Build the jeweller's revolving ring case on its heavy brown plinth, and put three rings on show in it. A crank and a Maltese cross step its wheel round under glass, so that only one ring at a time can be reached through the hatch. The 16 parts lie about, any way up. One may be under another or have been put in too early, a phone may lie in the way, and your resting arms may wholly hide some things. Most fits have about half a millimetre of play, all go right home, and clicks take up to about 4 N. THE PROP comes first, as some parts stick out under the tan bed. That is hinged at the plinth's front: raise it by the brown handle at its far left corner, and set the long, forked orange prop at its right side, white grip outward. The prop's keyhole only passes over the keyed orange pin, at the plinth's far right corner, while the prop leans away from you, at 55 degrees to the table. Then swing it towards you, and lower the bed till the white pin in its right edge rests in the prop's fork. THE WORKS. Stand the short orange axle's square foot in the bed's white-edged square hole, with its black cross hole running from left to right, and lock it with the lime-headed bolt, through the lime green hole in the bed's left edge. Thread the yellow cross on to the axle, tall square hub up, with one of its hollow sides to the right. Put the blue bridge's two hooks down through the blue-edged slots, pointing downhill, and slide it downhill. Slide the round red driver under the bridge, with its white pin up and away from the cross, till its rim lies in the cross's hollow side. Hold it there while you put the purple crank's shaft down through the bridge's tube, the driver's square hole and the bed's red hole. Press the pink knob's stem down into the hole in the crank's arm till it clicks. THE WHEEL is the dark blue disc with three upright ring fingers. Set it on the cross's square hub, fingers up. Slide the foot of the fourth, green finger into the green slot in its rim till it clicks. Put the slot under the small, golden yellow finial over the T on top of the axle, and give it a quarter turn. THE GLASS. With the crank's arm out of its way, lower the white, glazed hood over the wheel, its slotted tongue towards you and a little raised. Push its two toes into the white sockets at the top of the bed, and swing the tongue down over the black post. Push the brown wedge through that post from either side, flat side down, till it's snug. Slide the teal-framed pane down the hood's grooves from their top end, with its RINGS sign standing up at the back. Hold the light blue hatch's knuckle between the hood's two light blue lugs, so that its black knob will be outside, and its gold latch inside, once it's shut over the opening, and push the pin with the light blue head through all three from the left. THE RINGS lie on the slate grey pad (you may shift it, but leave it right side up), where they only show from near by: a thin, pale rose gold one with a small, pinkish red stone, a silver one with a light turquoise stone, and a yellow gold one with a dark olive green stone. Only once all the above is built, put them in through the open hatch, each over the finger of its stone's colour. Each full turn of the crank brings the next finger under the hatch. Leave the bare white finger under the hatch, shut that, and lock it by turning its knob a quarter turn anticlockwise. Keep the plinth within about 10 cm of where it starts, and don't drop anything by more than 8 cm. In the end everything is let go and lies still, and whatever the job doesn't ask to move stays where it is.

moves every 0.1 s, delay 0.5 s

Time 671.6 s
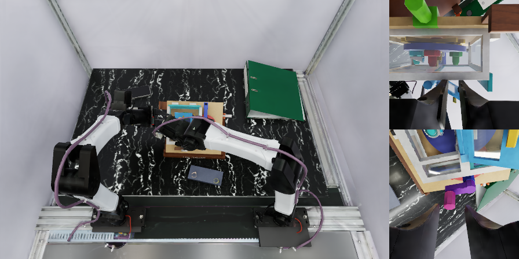C559 R507696361501580560519441578036 L473698384571558539504441581016

R504497492498464476500
R502494492498455471500
R499492494499450469500
R499491495499447467500
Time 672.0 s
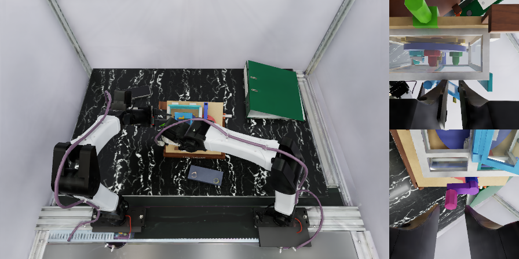C559 R509698361502581558502442581036 L473698384571558539504441581016

R499492496499446466500
R498492496499445466500
R497492496500445466500
R497493495500459475500
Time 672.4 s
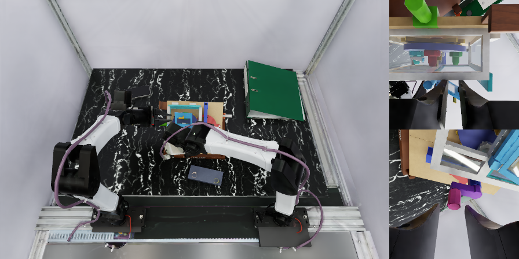C559 R510699360505583556465448578036 L473698384571558539504441581016

R496493495500473485500
R496494495501485493500
R498496494501492497500
R500496494501495499500
